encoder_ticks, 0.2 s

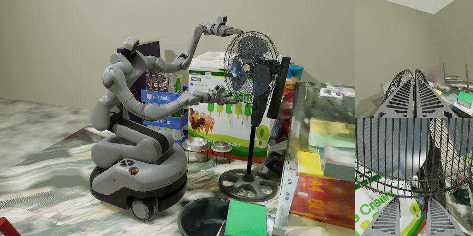R joints -13 5 -57 -84 55 -26 -12, 530 426 702, 46 87 -18, 78 -49 -39, 69. L joints 23 74 -39 -97 -55 61 -49, 546 427 1144, 89 -46 -1, -46 -88 -15, 5. Base. Head 19 21. Camera 1184 -1579 1312, -45 82 -34, 88 48 0
1905,2107,1400,1092,2679,1753,1915,69,2305,2892,1603,943,1417,2746,1491,5,0,0,2048,2260,2282

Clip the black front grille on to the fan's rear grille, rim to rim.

1911,2106,1402,1093,2681,1754,1916,70,2291,2886,1612,954,1421,2746,1490,0,0,0,2048,2260,2282
